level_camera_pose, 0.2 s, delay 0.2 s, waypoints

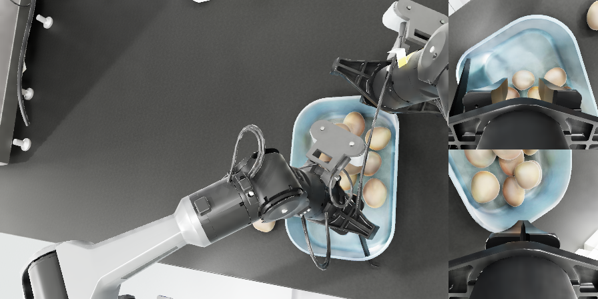R -123 621 245, -57 79 24, -72 -62 33, 0. L -185 643 91, 5 100 2, -81 3 59, 47. Camera 693, -50 83 26, 86 52 0
R469655311443579524428438533000 L454661273505600502419503559047

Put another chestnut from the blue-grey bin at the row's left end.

R469656311444579523428439533000 L454668273501600500419501559047
